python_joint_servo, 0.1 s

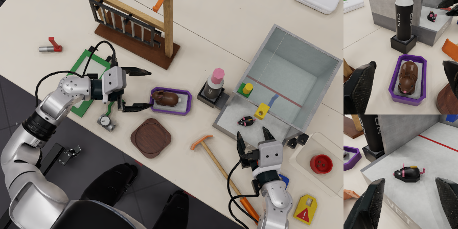R joints -26 -47 13 -1 40 24 28, 366 -131 80, 70 63 -33, 67 -75 0, 59. L joints -14 49 0 -5 -38 19 -48, 322 142 104, 58 -77 -26, -80 -60 0, 77. Camera 145 -36 849, 20 12 -97, 52 -85 0
right.servo_j([-0.452, -0.818, 0.227, -0.019, 0.698, 0.418, 0.493])
right.gripper.move(0.059)
left.servo_j([-0.249, 0.859, 0.004, -0.091, -0.662, 0.340, -0.838])
left.gripper.move(0.077)

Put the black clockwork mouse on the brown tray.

right.servo_j([-0.530, -0.734, 0.290, 0.073, 0.638, 0.399, 0.460])
left.gripper.move(0.076)
